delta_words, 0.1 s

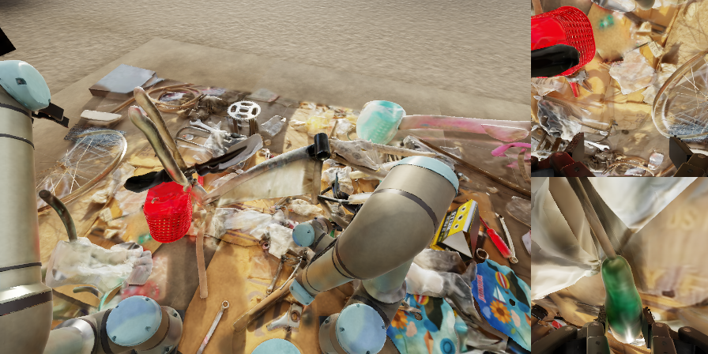R 294 932 537, 53 66 53, -85 38 37, 36. L -558 396 520, 1 89 46, -100 0 2, 88. Camera 960, 1 76 65, 100 -1 0

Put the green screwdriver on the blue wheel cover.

R right 0 close 36
